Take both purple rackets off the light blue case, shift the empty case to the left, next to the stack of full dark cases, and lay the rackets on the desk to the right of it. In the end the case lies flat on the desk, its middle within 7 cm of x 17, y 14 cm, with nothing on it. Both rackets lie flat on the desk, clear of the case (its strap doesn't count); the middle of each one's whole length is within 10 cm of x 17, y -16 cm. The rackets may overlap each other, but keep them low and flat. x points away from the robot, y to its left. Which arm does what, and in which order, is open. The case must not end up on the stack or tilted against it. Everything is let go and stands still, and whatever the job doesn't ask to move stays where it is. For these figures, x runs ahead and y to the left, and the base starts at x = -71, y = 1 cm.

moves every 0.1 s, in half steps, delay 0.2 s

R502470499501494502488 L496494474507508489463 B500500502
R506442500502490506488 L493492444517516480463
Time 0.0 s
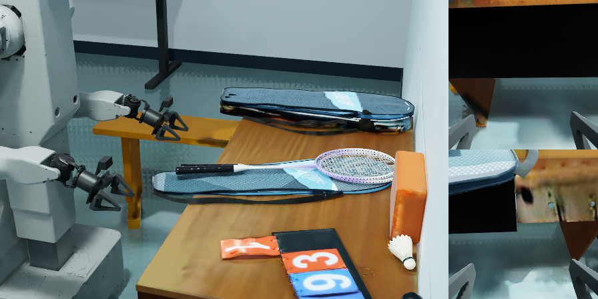C525 R427730647589536471469499405089e278718701 L463731770588539474471501404089e309717810 E500540

R510422499502486506493 L490494426522520477476
R510418493501486504500 L490500434522518477500
R511420495502486506500 L494496437522518475500
R509422495500486506500 L495496437522518475500
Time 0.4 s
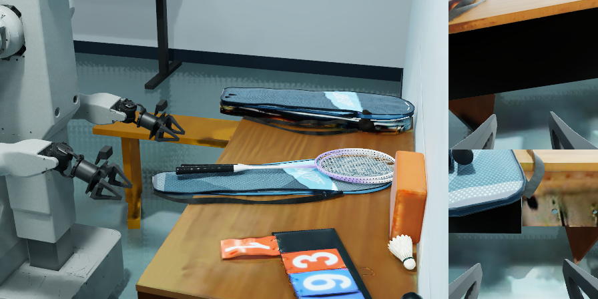C525 R427722648589540476474499403077e278718697 L461729760590531468463512408049e310717813 E500540

R516420499501486504500 L497492434522518475500
R520422498501488504500 L498490432522520475500
R540434502502488506500e569516423 L499490434522518475500
R556444506500486506500e549480310 L499490435521518473500
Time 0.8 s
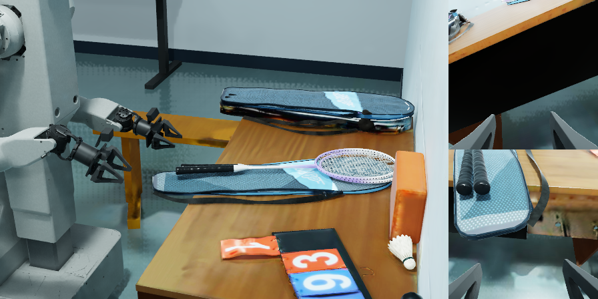C525 R429706648588545486485499401077e284721684 L459728746589519459455535418051e315717820 E500540

R571464506498488507500 L497490434521518473500
R576484508497488511500e559442261 L497490434521518473500
R592496514498488515500e584440274 L499490435521518473500
R606496512496488516500e611440293 L501488433521518473500
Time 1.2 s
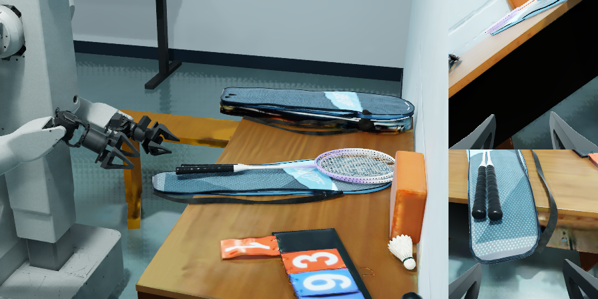C525 R436698650588546492491501400077e293721667 L457726732585509449453555431051e322719824 E500540

R616496509496488516500e628442317 L501488435521518473500
R619498506494490514500e635444346 L501486433519518473500
R620498503494492514500e639446372 L501486433519518473500
R621498505495492512500e640448395 L501486433521518473500
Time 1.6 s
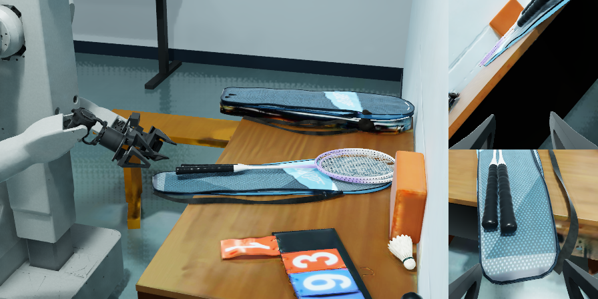C525 R447699654586551498496501400077e303716646 L455724719578502438456572447051e332721826 E500540

R623496505497492511500e640450412 L501486433521518473500
R625494504497492511500e641450426 L501488433521518473500
R625492506497492511500e642450438 L500488431521518473500
R626492508497492509500e641450449 L498490430521520473500
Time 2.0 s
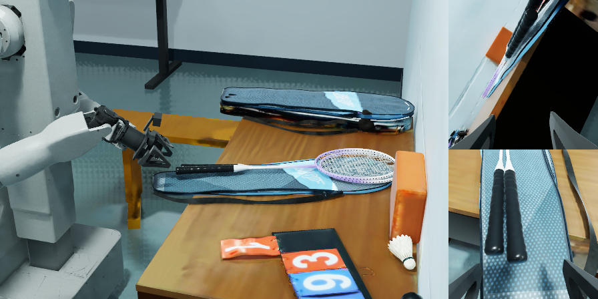C525 R461701657583556501501500400077e318711633 L454721706570497429465586462051e343722826 E500540

R626490510497492509500e640448458 L498488432521520473500
R626490510498492509500e638446465 L500488431521518473500
R599486503498496507500e606448464 L504492459514510483500
R592484501497496505500e599446468 L504492463512510486500
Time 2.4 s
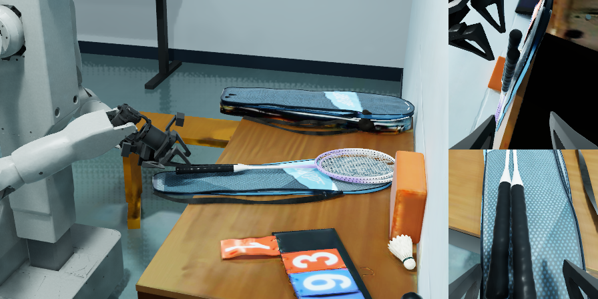C525 R475702659580560504505500400077e334706627 L452719692558495419478595479051e355723824 E500540

R582484500499496504500e587448471 L500496460514510485500
R570484498e574452475 L497502455514512485500
R546482494498498501500 L506494471507506489500
R531482493 L506496477506504492500
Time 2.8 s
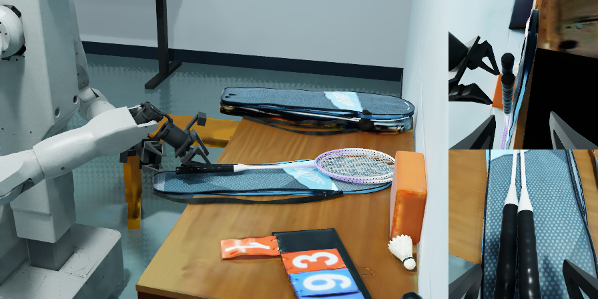C525 R487703662577564506508500400077e347700623 L451718685552497415486598488051e362723822 E500540

R526490496501498502500 L501500477508504491500
R525498501e529460472 L499500475508504491500
R523496506e528452467 L499496477506504492500
R520484498 L502496480506504494500
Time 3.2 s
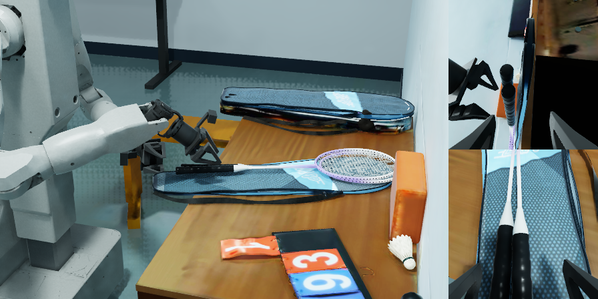C525 R494701660577564506508499400077e354695621 L451718681548498412493600493051e367723821 E500540

R527472479497502497500 L501500481506504494500
R522486491e525460478 L501498481505504494500
R519494501501498502500e525456473 L501498481505504494500
R512492498 L502500487
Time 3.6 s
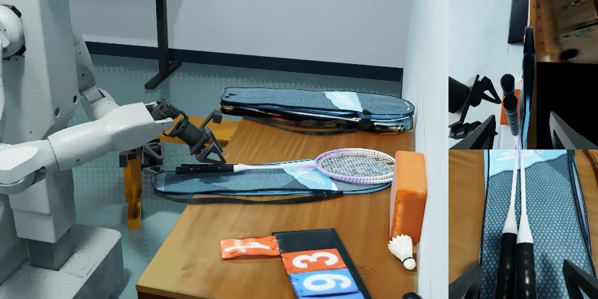C525 R497701662576565507510500400077e358690617 L451717677545498411497600497051e370723819 E500540

R515474481 L502500493
R507482489 L503502495
R503492497 L501502496
R501496498 L501502496
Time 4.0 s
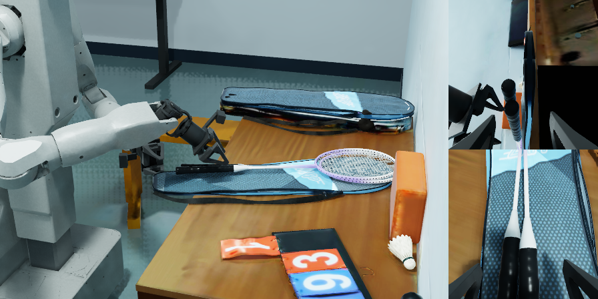C525 R499702663575566508511500401077e361685614 L451716676543499410500600498051e372723819 E500540

R501496498 L501502496
hold
hold
hold
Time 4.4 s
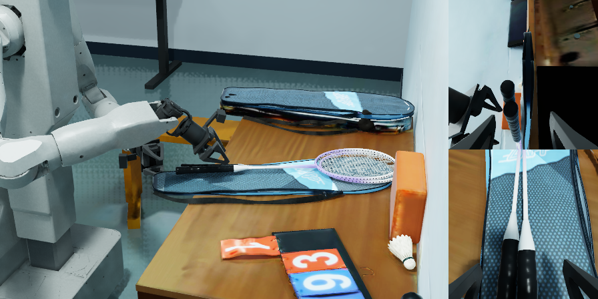C525 R499701662575565508511500401077e361684614 L450717675543499410500600499051e372723818 E500540

hold
R508524506499500504500 L511502480
R516544510498502509500 L521502460
R512538513498502507500 L519496465
R508528519e519476492 L517490468
